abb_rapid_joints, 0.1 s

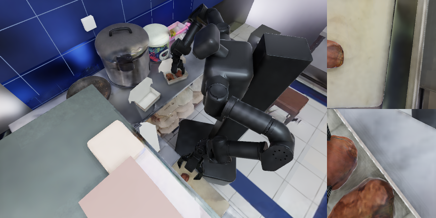R joints 99 -106 -55 -122 -9 51 43, 242 -399 37, -13 -13 -98, 99 -2 -13, 54. L joints 90 25 26 -145 87 -5 51, 46 464 111, 21 44 -87, 90 -43 1, 95. Camera 121 708 1194, 12 -52 -84, -97 -23 0
T_ROB_R: MoveAbsJ [99.2,-106.5,-54.6,-122.5,-8.6,51.1,42.6], vmax, fine, tool0;
T_ROB_R: g_MoveTo 54.3;
T_ROB_L: MoveAbsJ [90.2,24.8,25.8,-145.3,86.5,-5.1,51.2], vmax, fine, tool0;
T_ROB_L: g_MoveTo 94.6;

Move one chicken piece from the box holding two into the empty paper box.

T_ROB_R: MoveAbsJ [97.5,-104.9,-54.3,-124.7,-7.0,52.0,44.7], vmax, fine, tool0;
T_ROB_R: g_MoveTo 46.7;
